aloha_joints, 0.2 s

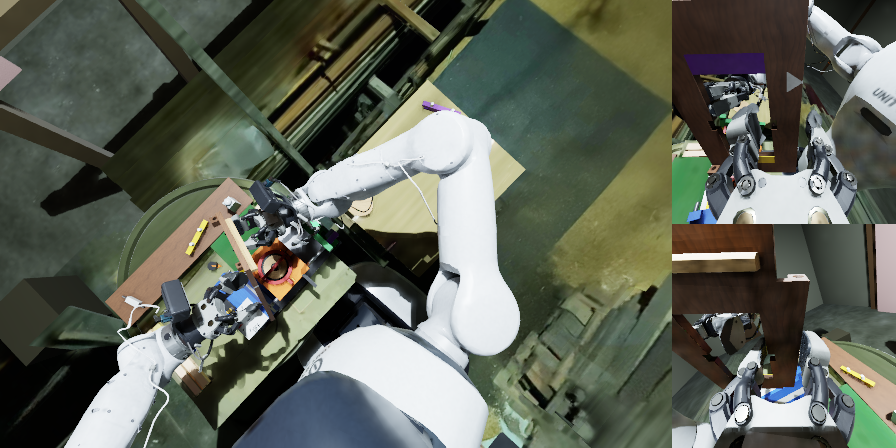R joints -158 48 124 -104 3 -32 -54, 421 -31 400, 31 92 24, 89 -19 -42, 45. L joints -46 -66 74 -109 11 -50 66, 313 11 449, -20 -98 -1, -89 18 42, 60. Camera 231 -151 1132, 7 -8 -99, -73 -68 0
[-0.810, -1.146, 1.292, -1.895, 0.199, -0.879, 1.154, 0.50, -2.762, 0.832, 2.168, -1.811, 0.045, -0.564, -0.947, 0.37]

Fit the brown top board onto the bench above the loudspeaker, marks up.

[-0.811, -1.166, 1.284, -1.904, 0.178, -0.868, 1.148, 0.50, -2.762, 0.832, 2.168, -1.811, 0.045, -0.564, -0.947, 0.00]
